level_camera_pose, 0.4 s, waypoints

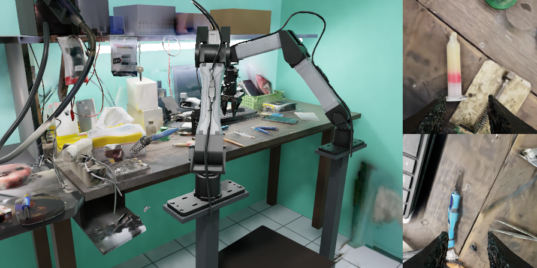R 121 338 1378, 4 99 17, 86 5 -50, 42. L -17 351 1179, -39 91 9, 25 1 97, 43. Camera 416, 0 30 95, 100 -1 0
R530584595504599517586505450042 L496588545461591509525501597043

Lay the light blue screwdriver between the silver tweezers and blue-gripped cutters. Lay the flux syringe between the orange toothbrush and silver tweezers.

R529584593508599510580499440042 L491583542459591508519500598044
